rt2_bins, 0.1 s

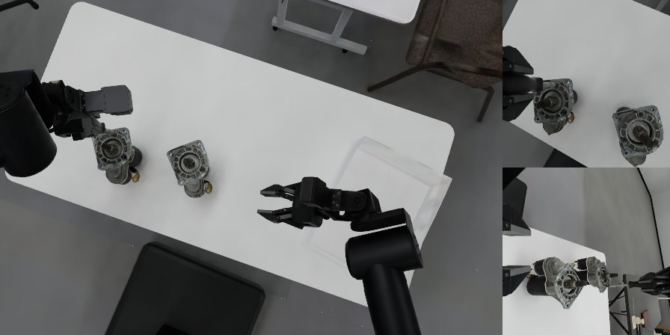R 452 -121 285, -26 82 -50, 96 21 -17, 34. L 475 284 316, 4 1 -100, -87 -48 -4, 23. Camera 430 -98 1156, 9 4 -99, 36 -93 0

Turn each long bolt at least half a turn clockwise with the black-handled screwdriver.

0 128 128 128 128 128 128 171 128 128 127 128 128 128 255
